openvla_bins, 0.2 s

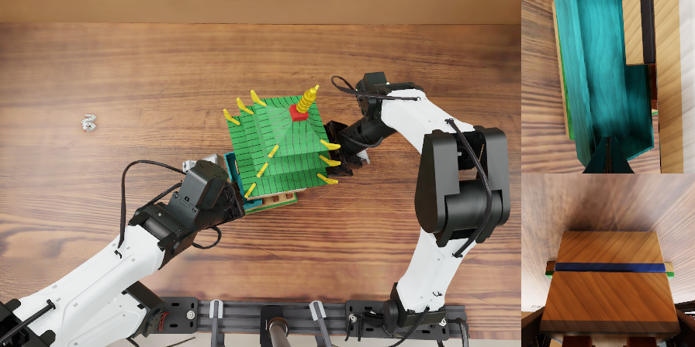R 120 -25 840, -66 42 63, 24 91 -35, 63. L -45 53 787, 45 -12 89, 83 -32 -46, 0. Camera 837, -1 -36 -93

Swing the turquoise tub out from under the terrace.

128 128 128 128 128 128 62 126 130 130 128 128 128 0
